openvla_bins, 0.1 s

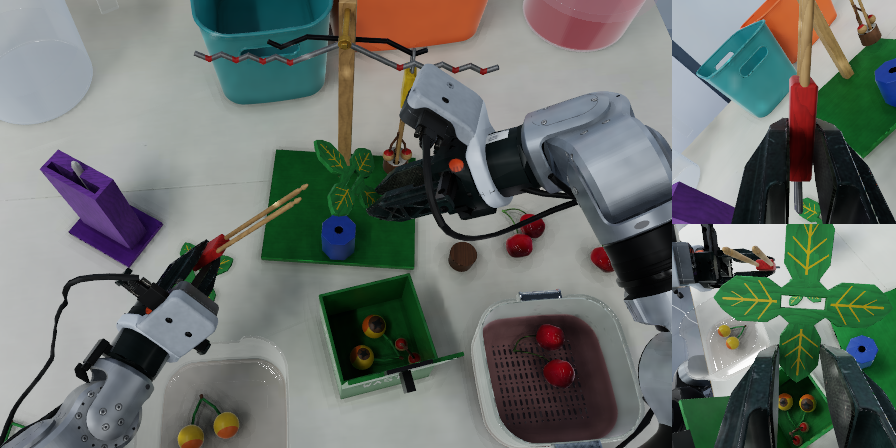R 41 -22 507, -80 22 56, 29 -67 68, 22. L -127 30 584, 41 -74 53, 69 63 35, 12. Camera 682, 0 -45 -89

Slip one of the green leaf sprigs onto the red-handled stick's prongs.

128 128 128 128 128 128 47 128 128 128 128 128 128 16
